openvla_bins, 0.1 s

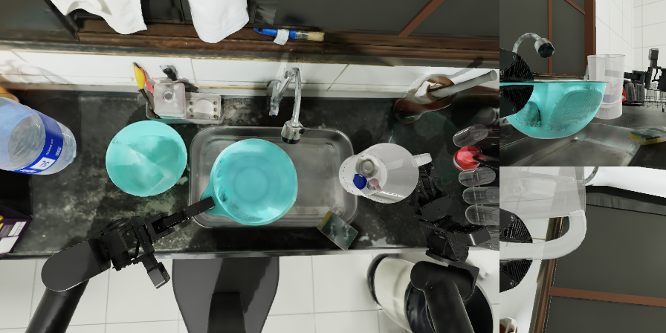R 427 -17 685, -37 -93 -3, 93 -37 3, 17. L -103 92 666, 89 -42 16, -10 16 98, 3. Camera 856, 9 -17 -98

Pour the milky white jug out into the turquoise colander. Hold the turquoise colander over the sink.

121 127 122 133 139 127 0 137 129 134 127 129 133 0
